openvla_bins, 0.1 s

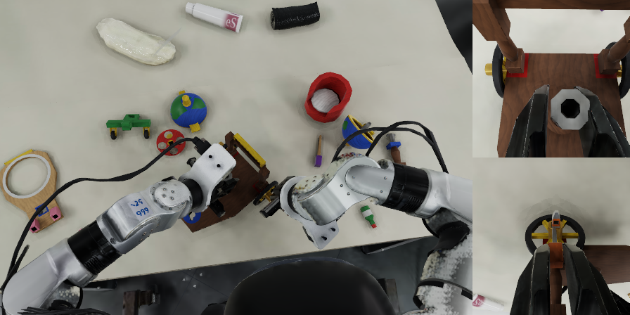R 75 69 619, -23 11 97, -75 61 -25, 11. L -9 34 631, 58 -23 79, 66 69 -28, 20. Camera 686, 0 -37 -93

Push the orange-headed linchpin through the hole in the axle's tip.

128 129 129 127 128 128 0 128 128 128 128 128 128 0
